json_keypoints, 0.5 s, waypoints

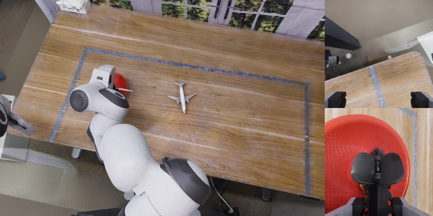R 555 298 85, 55 -6 -84, 84 -3 55, 29. L 325 540 219, 0 0 -100, 34 94 0, 74. Camera 166 11 1022, 35 7 -94, 19 -98 0
{"right": {"points": [489.8, 304.5, 185.5, 534.8, 298.4, 71.7, 575.7, 297.1, 98.5]}, "left": {"points": [325.4, 540.0, 339.1, 341.0, 584.0, 218.9, 308.9, 495.4, 219.3]}}

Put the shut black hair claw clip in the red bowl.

{"right": {"points": [488.1, 304.4, 188.0, 535.4, 297.5, 75.9, 571.1, 296.3, 99.1]}, "left": {"points": [324.6, 538.1, 340.6, 340.5, 581.7, 220.3, 308.8, 493.0, 220.8]}}
